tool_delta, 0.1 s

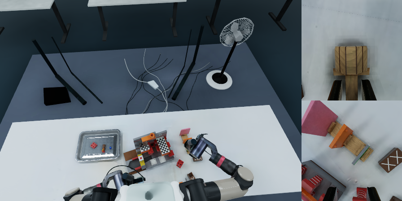R 269 1258 459, -3 94 34, 76 24 -60, 40. L -149 1408 237, 26 96 7, 25 0 -97, 26. Camera 1426, -1 82 57, 100 2 0

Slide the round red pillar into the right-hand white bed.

R500500500500500500499 L500500464500500500501
